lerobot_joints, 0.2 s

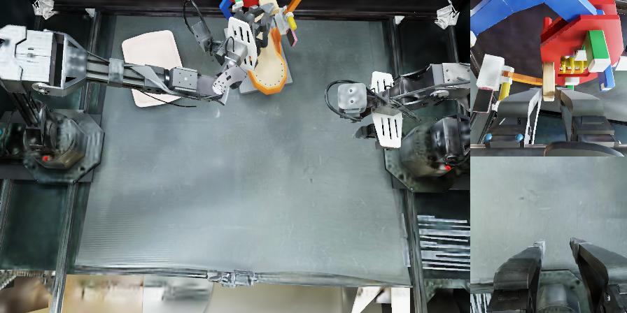R joints -1 -37 39 1 69 -1, 1 -237 199, 0 32 -95, 100 0 0, 27. L joints 6 15 10 105 60 141, 232 -47 275, 88 -47 -2, 9 13 99, 14. Camera -284 22 937, 28 0 -96, 2 -100 1
{"right_j1.pos": -1.4, "right_j2.pos": -37.3, "right_j3.pos": 38.5, "right_j4.pos": 0.7, "right_j5.pos": 69.0, "right_j6.pos": -0.9, "right_grip.pos": 39, "left_j1.pos": 5.8, "left_j2.pos": 15.0, "left_j3.pos": 10.3, "left_j4.pos": 105.2, "left_j5.pos": 59.6, "left_j6.pos": 140.7, "left_grip.pos": 20}

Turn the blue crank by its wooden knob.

{"right_j1.pos": -1.4, "right_j2.pos": -37.3, "right_j3.pos": 38.5, "right_j4.pos": 0.7, "right_j5.pos": 69.0, "right_j6.pos": -0.9, "right_grip.pos": 40, "left_j1.pos": 7.1, "left_j2.pos": 15.9, "left_j3.pos": 10.5, "left_j4.pos": 107.9, "left_j5.pos": 58.4, "left_j6.pos": 143.2, "left_grip.pos": 0}
